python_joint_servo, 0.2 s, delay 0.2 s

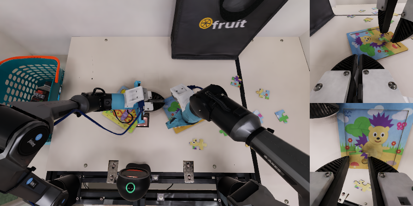R joints 30 93 -56 2 56 3, 237 -131 36, 1 5 -100, 46 -88 -4, 38. L joints -23 121 -51 74 -57 -25, 311 -46 20, 12 -91 -39, -99 -12 -2, 4. Camera 143 -26 585, 28 1 -96, 1 -100 -1
right.servo_j([0.527, 1.624, -0.973, 0.041, 0.974, 0.060])
right.gripper.move(0.038)
left.servo_j([-0.403, 2.113, -0.890, 1.292, -0.992, -0.444])
left.gripper.move(0.004)

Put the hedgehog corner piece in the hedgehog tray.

right.servo_j([0.561, 1.627, -0.933, 0.039, 0.912, 0.115])
right.gripper.move(0.033)
left.servo_j([-0.404, 2.131, -0.873, 1.312, -0.918, -0.449])
left.gripper.move(0.003)
